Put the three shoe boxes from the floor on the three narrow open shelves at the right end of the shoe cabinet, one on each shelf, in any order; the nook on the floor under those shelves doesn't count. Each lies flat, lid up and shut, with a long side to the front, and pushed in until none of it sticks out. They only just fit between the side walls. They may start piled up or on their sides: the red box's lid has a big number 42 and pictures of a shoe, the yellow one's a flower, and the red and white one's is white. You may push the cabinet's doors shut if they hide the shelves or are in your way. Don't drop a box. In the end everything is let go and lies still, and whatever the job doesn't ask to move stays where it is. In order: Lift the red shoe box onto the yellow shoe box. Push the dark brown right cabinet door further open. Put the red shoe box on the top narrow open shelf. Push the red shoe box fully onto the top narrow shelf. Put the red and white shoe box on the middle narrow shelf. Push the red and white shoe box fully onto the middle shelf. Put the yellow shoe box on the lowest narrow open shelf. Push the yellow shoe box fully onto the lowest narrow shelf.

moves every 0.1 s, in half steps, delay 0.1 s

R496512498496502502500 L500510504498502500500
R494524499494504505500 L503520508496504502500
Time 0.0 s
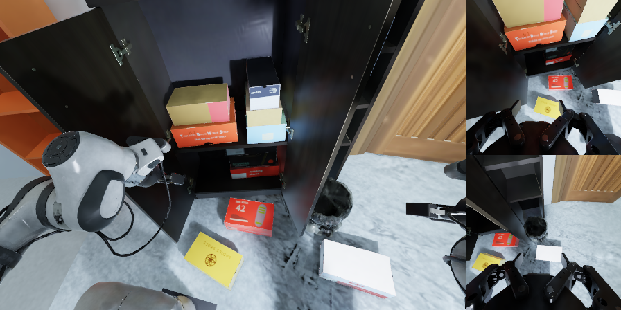C547 R605624302512588547597500475090e552581161 L432628343512589544597499477089e410581195

R486552495487508507500 L506546520490510505492
R477574494479514512500 L509568531487516507492
R480564498481514512500 L509560533487514507492
R478568498479514512500 L510568539485516507491
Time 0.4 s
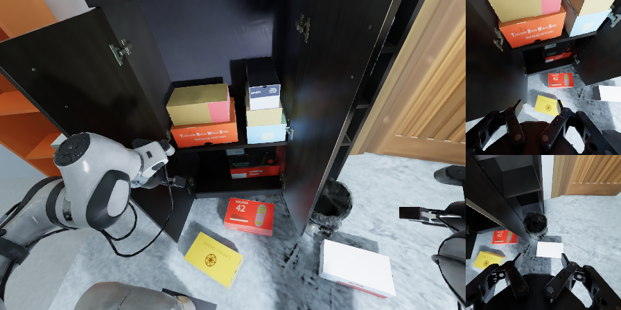C547 R603633301511591539596501471090e553580163 L433635344511591539596500473081e410577199

R476574498477516514500 L510572543483520510491
R474584496475518516500 L510578547483522510492
R472590497474520518500 L509582551481522512491
R471594495472520519500 L509584553479522512492
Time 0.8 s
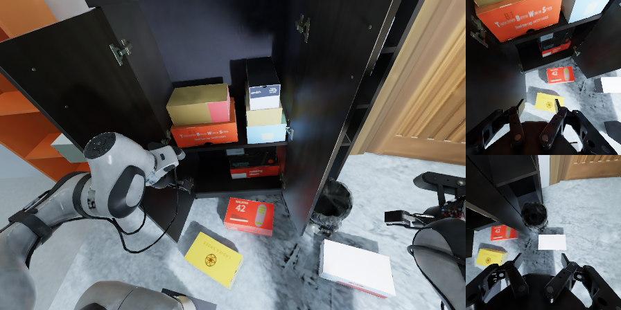C547 R600643300508595530594503465090e553575167 L435646347511594532594500466073e410569209

R474594496472520519500 L507584556479522514492
R474594496471520517500 L507584558479524514491
R474594498471520517500 L507586560479524514491
R474594498473520516500 L505586560479524514491
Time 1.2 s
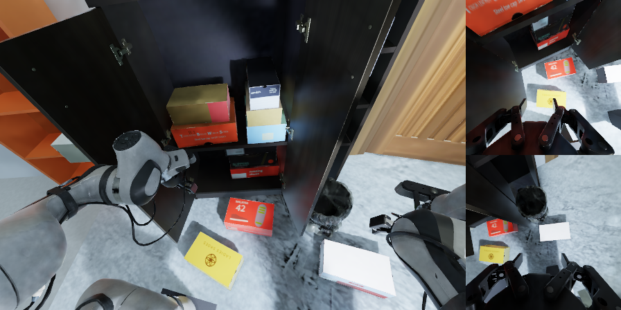C547 R596657298502599515590505457090e556568176 L436659352509597521590501457060e412560225

R474594502473520516495 L505588560481522514491
R474596502473522516495 L505588558481522512492
R472596503473522516500 L505590558483522512492
R472596505473520516500 L507590556483520510492
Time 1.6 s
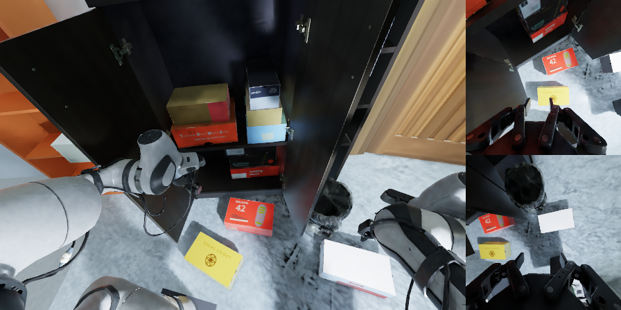C547 R591671296495600501586505448084e560560189 L438672358506599510585501448047e416555245

R472594507473520516500 L509590555485520507493
R473592509473520516500 L511592553484518505493
R471592513473522516500 L513592551484516503492
R469592515476522518500 L512594549486516501492
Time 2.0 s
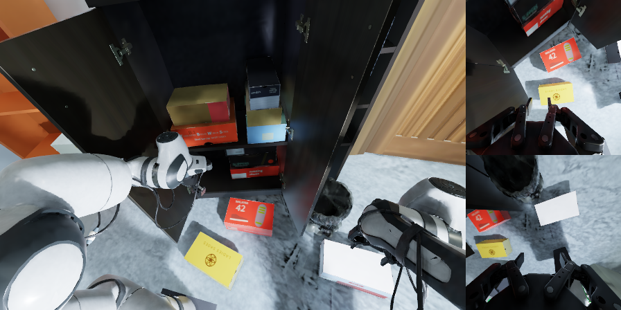C547 R587687294485598487580504440085e566555207 L438687363502600501579499439040e423555265

R467594517476522518500 L512596549488514501493
R464594519478524518500 L510596547490514499493
R462596524478524518500 L510596545490512499494
R460596526480524518500 L510596545492512497493
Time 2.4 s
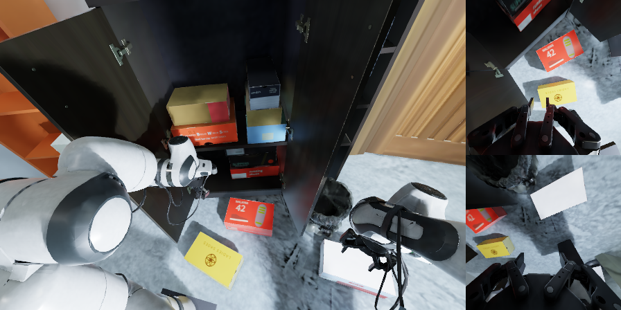C547 R583701294475594478573504431085e573554226 L439700368501600495575495434026e430558281

R456596528484526518500 L512598543491510495494
R455594532486528517500 L514600541493510495494
R453594532490528519500 L512600539495508492494
R451590537494528519495 L507602537497506490494
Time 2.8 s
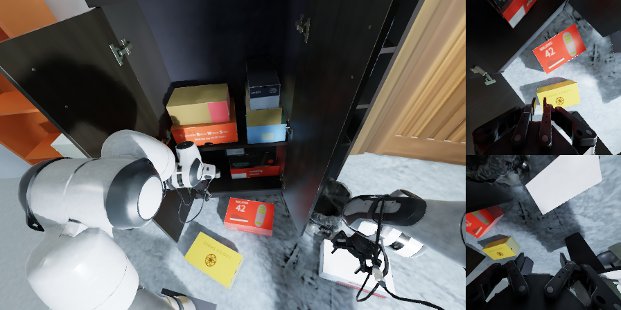C547 R577713296465590475563504423085e578557243 L441713371503600491572492431020e434564293

R451590539498528518495 L505602536497504488494
R451586541500528518495 L505600534499504488494
R454580542504528518500 L505600534501502486494
R456574544507528515500 L507602532501500484500
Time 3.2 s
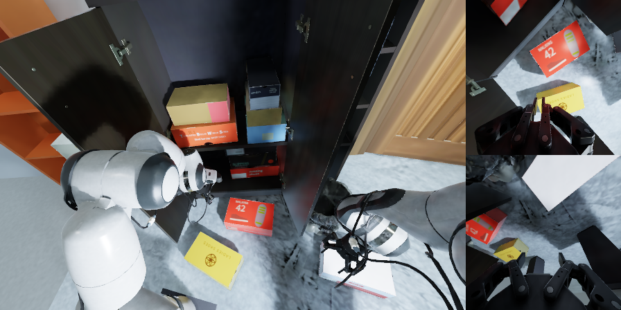C547 R570725300453586480550507414079e583564258 L442727374507599489570487430014e436572305

R458568544511528515500 L507602530501500484500
R460562546513530515500 L507602530503500484495
R462556546515530513500 L507602530502500482500
R464552547515528513500 L509602527502500482500
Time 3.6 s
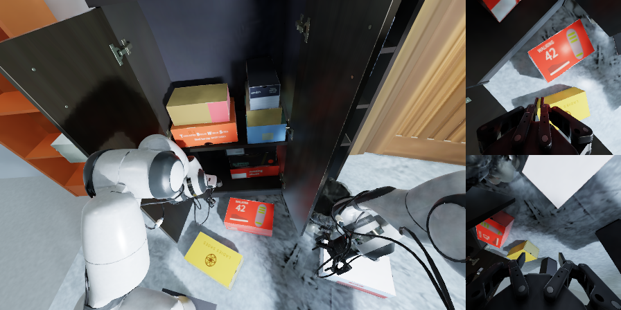C547 R563735305445583491535514408079e587571268 L442741376514598489569482430007e434582316

R462550548517528512500 L506602526503500484500
R460552550517530512500 L506604526503498486500
R464550547517528511500 L508598523503498488500
R462552550517530511500 L510598519503498490490
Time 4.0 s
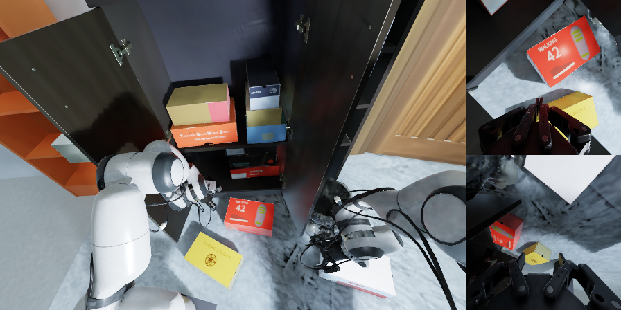C547 R556742311440579507520523405079e592578274 L442756378521597489568477430005e428593324

R461556552519532510500 L509600515503500490495
R464550547517528509500 L507586513503500492496
R462554548517530509500 L505590512503500492500
R459558552519534510500 L503592510503498494500
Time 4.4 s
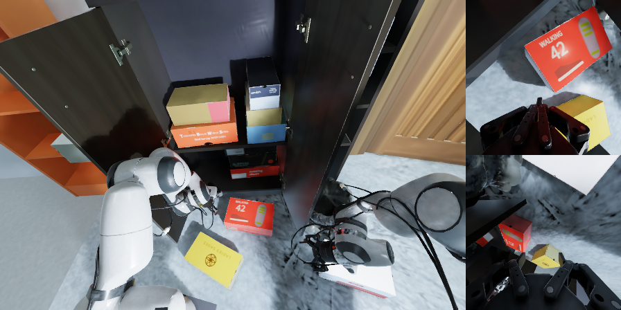C547 R550748317438575523503532405079e597587280 L443769378524596489567475430000e425605330

R464546545517528511500 L503574510503498494500
R460550548517530512495 L505580506504498496500
R459554552519534512495 L504586504
R470544545517528509495 L505570506
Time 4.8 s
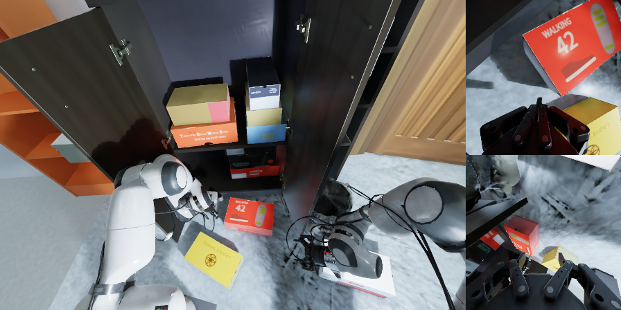C547 R543755323439569539486539409076e600597285 L443781377525596489567474430000e423615334

R468554543519530508500 L505548508
R462558548519532508500 L503526512
R470548541517526507500 L503508514
R463558539515526507500 L503500512
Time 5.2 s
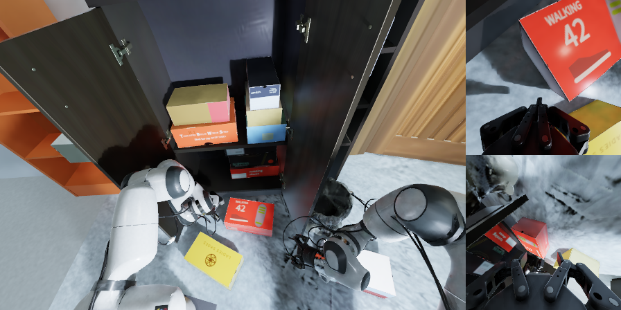C547 R537762330443560556468546418074e603609290 L443789376525596489567474430000e423622335

R462562548517530507500 L503498510
R468554543516528505500 L503498506
R470564545514524505500 L502500504
R474572549512522505500
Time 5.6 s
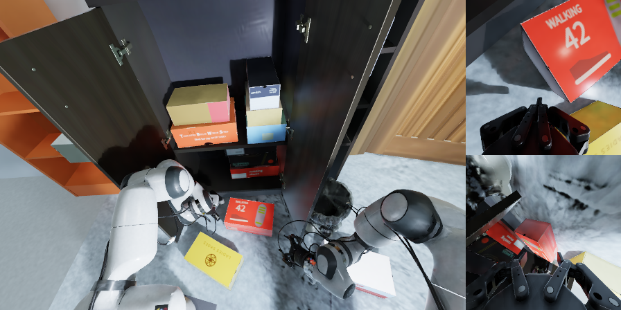C547 R532768335448554567456550426074e602621293 L443788377526596490567474430000e422622335

R479572556512520503500
R485578560510518501500
R489576555508512499500
R493570551506510499500e480580506
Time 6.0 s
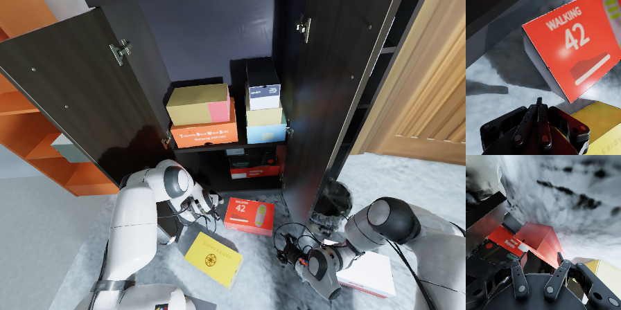C547 R529777342453549574447552433074e601634296 L443788378527596490567474430000e421622335

R495552539504506498500e484558501
R499542534502506498500
R501534528
R498530524
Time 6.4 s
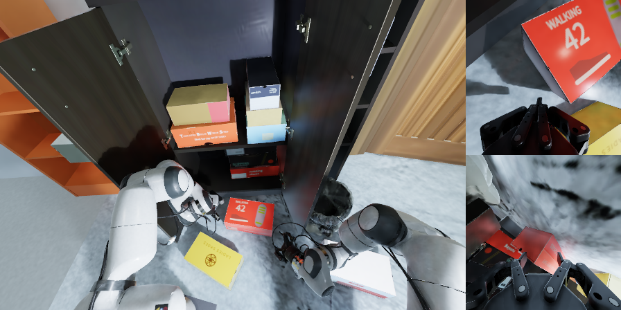C547 R529785348456547577445553436074e599643296 L443788377527596490567474430000e421623335

R496528522
R494524519
R493524517
R495522514
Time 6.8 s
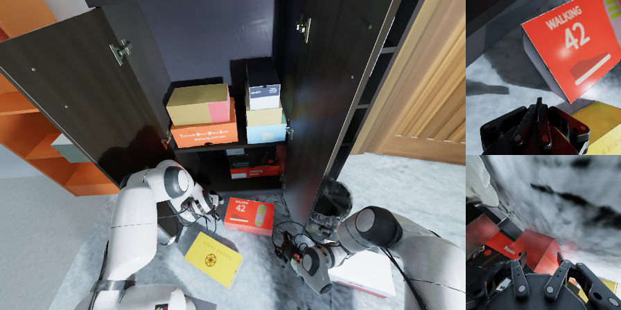C547 R530789351457547577445554436074e598646296 L443788377527596490567474430000e421623335

R495522512
R495520511e470510507
R495516507e473506509
R494512505
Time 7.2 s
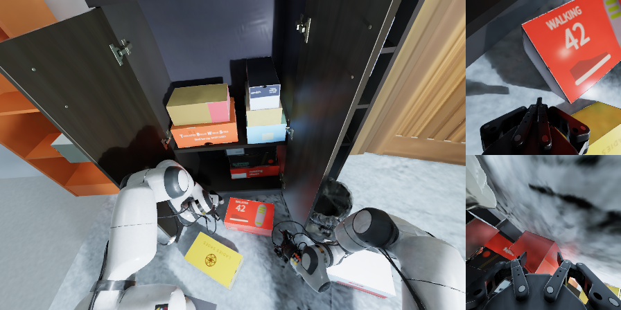C547 R530791353457547577445554436074e596648296 L443788378527596490567474430000e421623335

R496506504
R498504504
R500504502
R500504500
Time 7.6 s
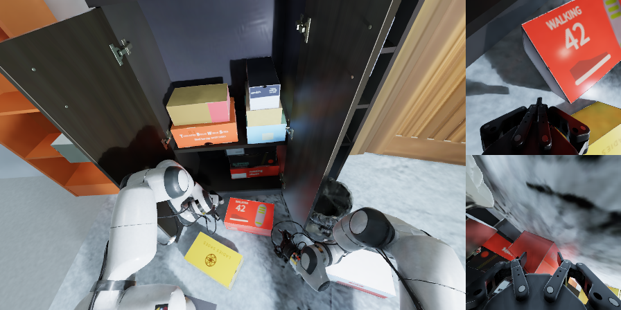C547 R529792353456547577445554436074e595649296 L443788378527596490567474430000e421623335

hold
hold
hold
hold
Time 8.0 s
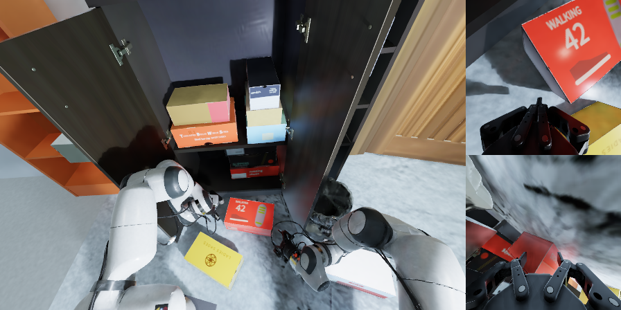C547 R529792353457547577445553436074e594649297 L443788378527596490567474430000e421623335

hold
R504498502
R502498500
R502496500
hold
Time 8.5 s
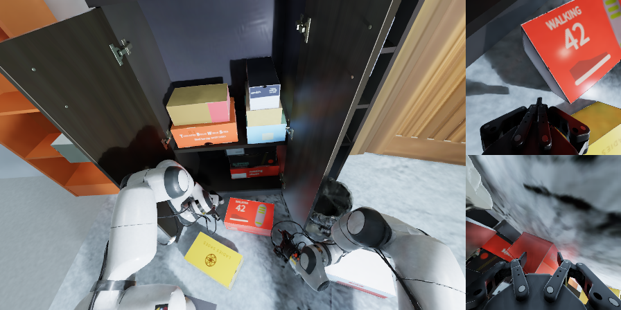C547 R529792353457547577445554436074e593648297 L443788378527596490567474430000e422623335

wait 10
R497498506 L508498497
R493496515 L516498495
R487494533500498500500 L533496489500498498500
R479494552 L549494484
R471498557 L553494483
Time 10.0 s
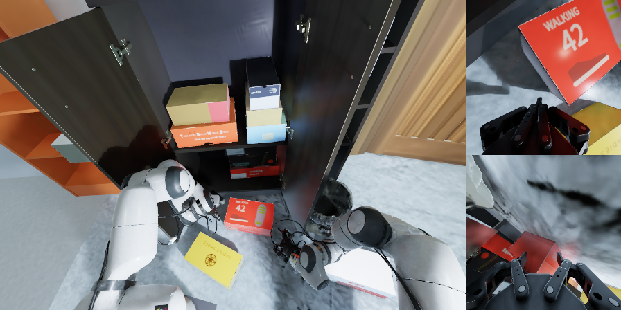C547 R529791355457547577445554436074e593648297 L445788377527596490566474430000e423623335

R465504555 L551496481
R459508540500496500500 L545496482
R458512528e457514508 L539496482
R453512514500494500500e458514506 L545492482498496496500
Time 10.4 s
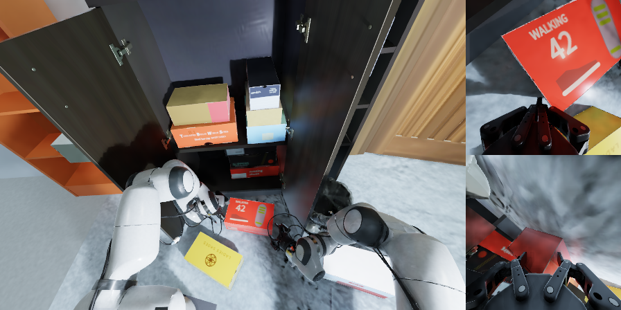C547 R524789362456547576446554435074e590647298 L453788376527596490565474429000e426623335

R446510503502492502500 L550490479495496494500
R433504494502488502500 L568488476493496489500
R415500490504484504500 L584486472491498487500
R413492490504482504500 L586478472491498487500
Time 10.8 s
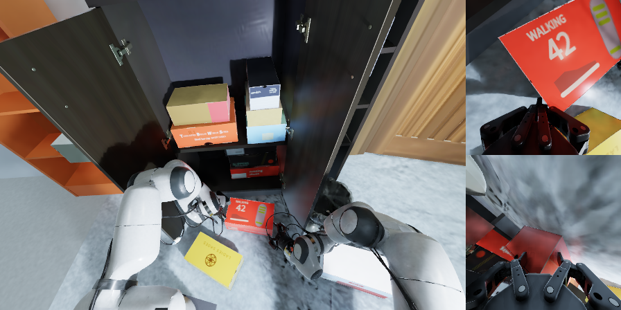C547 R523789363456547576446553435074e588647298 L453788376527596491566475429000e427622335

R409484488506482503500 L590472474491498485500
R409466488506482503500 L588456474493498485500
R409450488506482503500 L588440474493498485500
R409428488506482503500e471450511 L588416474493498487500
R409408488506482503500e479434510 L588396474491498487500
R409418488506482503500 L588404470491498487500
R408436486507482505500 L587420464491500485500
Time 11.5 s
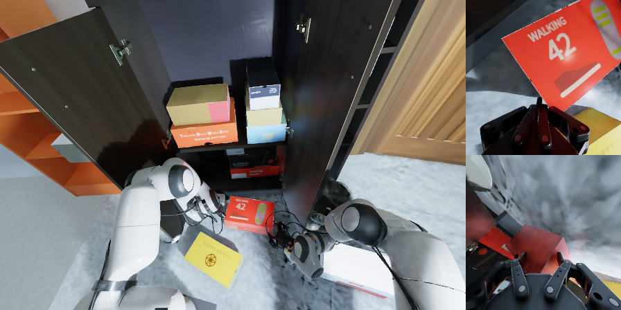C547 R523784363455547576446554435074e588642299 L453783378527596492567476429000e427619334

R410456484507484505500 L588442456489500485500
R410472484507484505500 L590458454487500485500
R412478486507486505500 L590464456489500485500
R411478490507486505500 L591466460489500485500
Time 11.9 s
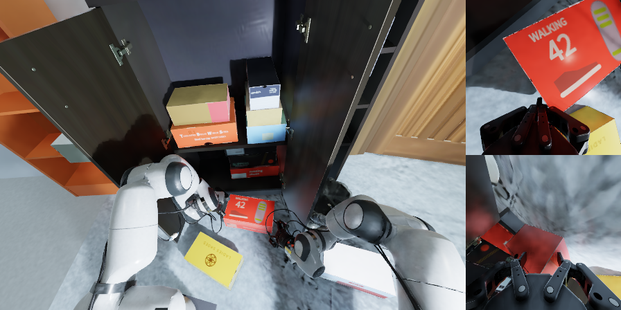C547 R523780362455547575447553434074e588638299 L453779378526596492567476429000e427614333

R411478492507486505500 L591464462489500485500
R411476494509486505500 L591464464489500485500
R411476494509484505500 L591464466489500485500
R411466490509484505500 L589454460489500485500
R409456488509482505500 L586442456487498485500
R404426479509478507500 L579414443483496486500
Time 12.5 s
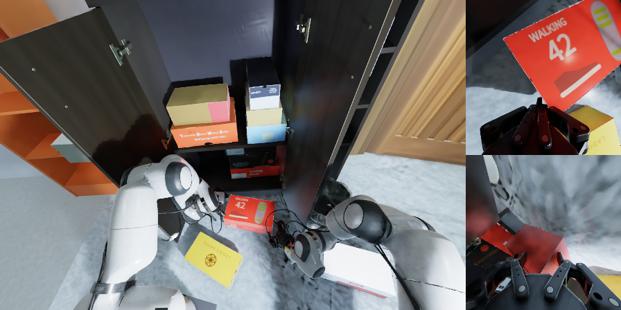C547 R523780362455548575447553434074e588637299 L453779377526596492567476430000e427614333

R401400473509474509500 L574388431481494486500
R401406475509474509500 L574396433481496486500
R397390467511470509500 L567380422479494488500
R392378458511466511500 L560372412477492490500
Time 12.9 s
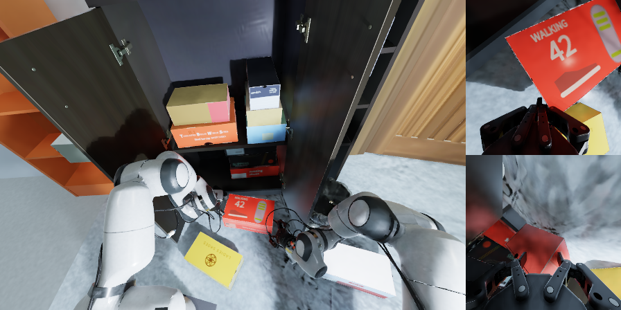C547 R522773360453547575447553433074e590631299 L452771375527596490569474432000e427607331

R392398462509468511500 L563394420481494490500
R385400446509466511500 L553396401479494490500
R379404433509464511500 L544400386477492490500
R382422440509466511500 L547418397479494490500
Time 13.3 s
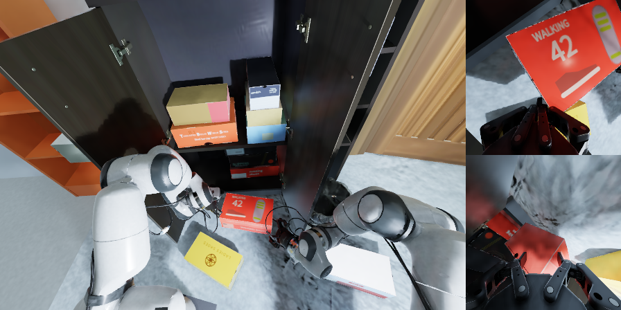C547 R520763356448546572450552431074e592622297 L450760369527595487572471437000e426596326

R377434433511468511500 L543432394481494490500
R375444429511468511500 L540442392483494489500
R375450427511468511500 L538452390483492489500
R370454421513468511500 L534458384483494488500
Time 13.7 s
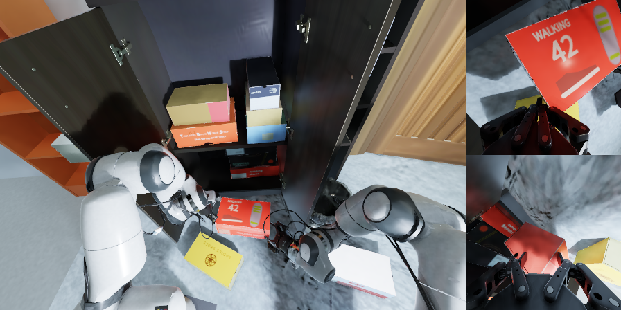C547 R515758347442546567454550427074e592617296 L444755356527595482575468443000e423588321

R370454419515468511500 L532460385487494487500
R371454423517468511500 L532462391489496487500
R368456422517468511500 L530464391489496489500
R368458422517468512500 L528466391489498489500
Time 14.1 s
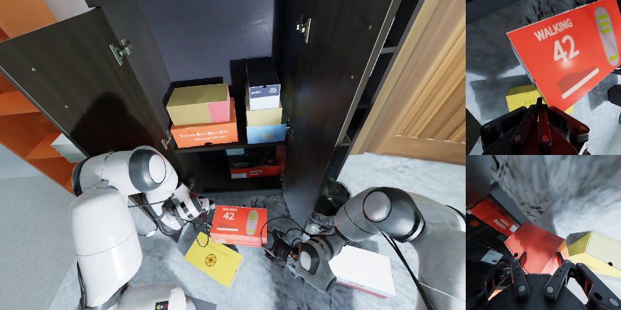C547 R510758338439546564457549424074e592617296 L439755344529594479577465447000e419586319

R369460424517470512500 L529466395489498489500
R368462422515470513500 L528466393489498489500
R366466420515470513500 L526466391489496487500
R368468422515470513500 L527466395489496487500
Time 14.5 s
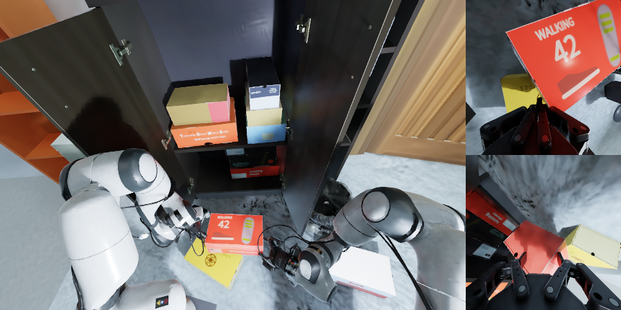C547 R504756326434545560462549421074e591617297 L433755330530593477580462452000e414584317

R368468418515472515500 L526466393489498487500
R368468416515472515500 L524468393489498487500
R370468417515472515500 L527468397489498487500
R370474417515472515500 L527474397491496487500
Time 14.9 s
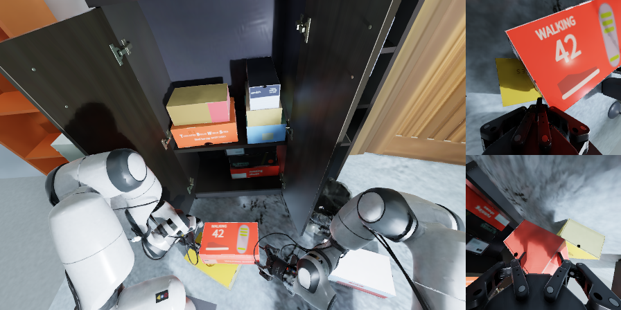C547 R498756316430544556466549419074e589619297 L427755317531591474581460457000e407583315

R372480421515472515500 L531478403491496487500
R379482429515474515500 L536482414491498487500
R391496446515478515500 L549498437493500485500
R402506461515480513500e457560514 L561510460495502484500
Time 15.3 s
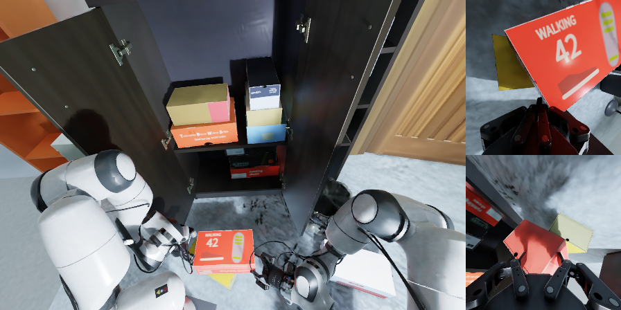C547 R493757309427543553469548418074e587622298 L422755307532591474583460461000e402584314

R411514472515482511500e457562514 L570520474495502484500
R416512478515482511500 L574518479495504484500
R416510482515482511500 L573516485495502484500
R416506484513482511500 L573512489495502484500
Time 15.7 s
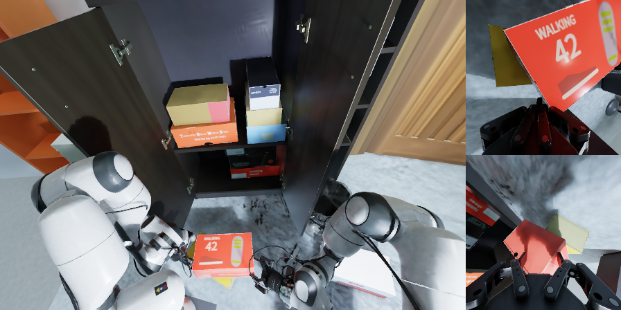C547 R492761307427542553469549418074e585626299 L421758304532591473583459461000e399587315

R416506484513484511500 L572510491497502484500
R418506481511484511500 L570510494497502484500
R418508479511484511500 L570510494497502484500
R420510477511484509500 L568512496497502484500
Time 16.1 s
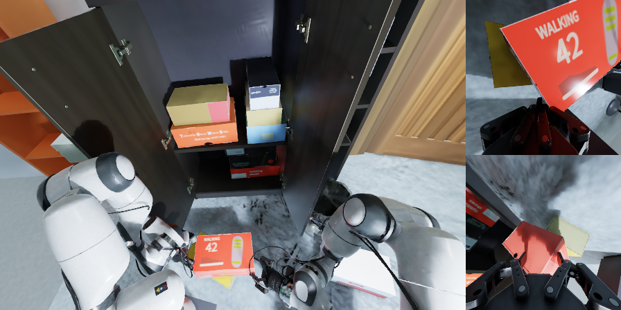C547 R492763308427542553469549419074e585628299 L421760303532591473583459461000e398590317

R420504477511484509500 L568506496497502484500
R420500477511482509500 L568502496497502484500
R420500479511482509500 L570498494497502484500
R420500479511482509500 L570494494497502484500
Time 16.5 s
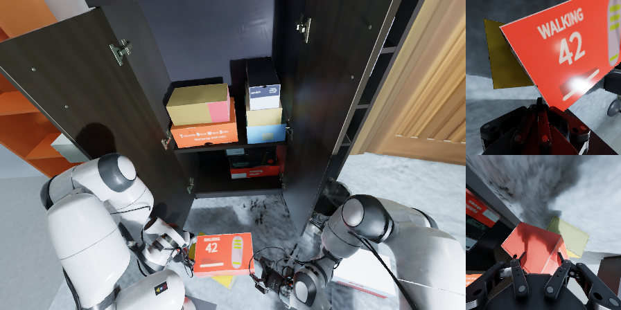C547 R492764308427542554469549419074e584629300 L421762304532591473583460461000e397592318

R420500477511482509500 L570494492497502484500
R420498477511484509500 L570492492497502484500
R420498477511484509500 L570492492497502484500
R420498477511484509500 L570492492497502484500
R420498477511484509500 L570492492497502484500
R450500478509488507500 L543492492499502488500
R480502478509492505500 L517492492499502492500
R510502477508498503500 L493492495502504496500
R538502480508504503500 L467490495502504498500
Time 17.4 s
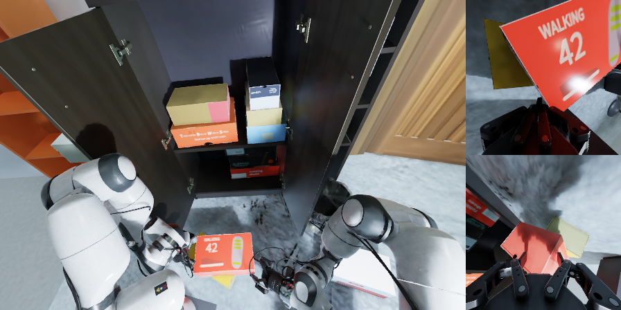C547 R492764307426542553469549419074e585629300 L421762304532591473583460461000e397592318

R549502488508506501500 L457490494502504500500
R560480493508504501500 L467490495
R562454494506502503500 L486486495
R564432494508500503500 L502484496502504496500
